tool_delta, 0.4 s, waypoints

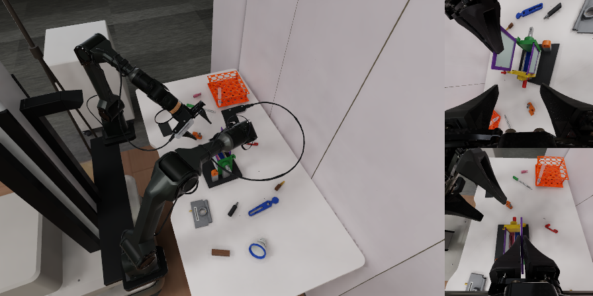R 15 767 673, -24 77 59, 92 0 38, 4. L -82 773 713, 63 78 -5, -68 52 -51, 79. Camera 959, 0 78 63, 100 0 0

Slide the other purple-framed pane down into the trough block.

R492502508499500499496 L501500499500500501501
